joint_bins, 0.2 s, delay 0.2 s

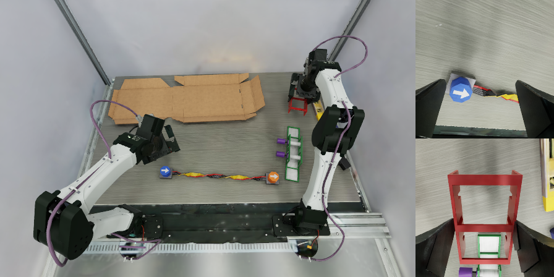R joints -8 132 125 -57 2 5, 518 -382 104, 42 -10 -90, -23 -97 -1, 71. L joints -24 70 50 -40 -11 -42, 262 201 106, 51 -3 -86, 31 -92 22, 93. Camera -112 24 853, 50 1 -87, -1 -100 -2

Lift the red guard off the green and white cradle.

129 128 118 137 129 128 81 128 128 128 128 128 128 255
